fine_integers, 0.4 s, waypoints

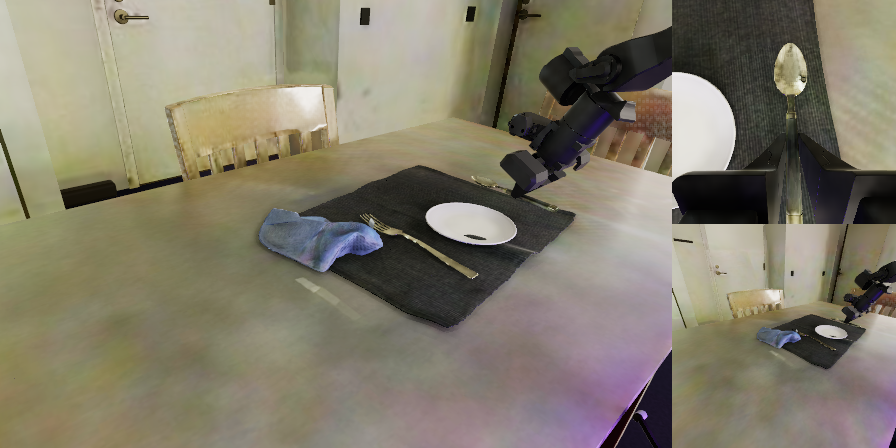R 511 -179 36, 45 0 -89, -2 -100 -1, 9. Camera 194 512 331, 66 -58 -47, -64 -77 3
51063,-17927,3646,-30522,275,-7327,890

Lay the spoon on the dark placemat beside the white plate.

51235,-17412,2936,-30513,203,-7327,0
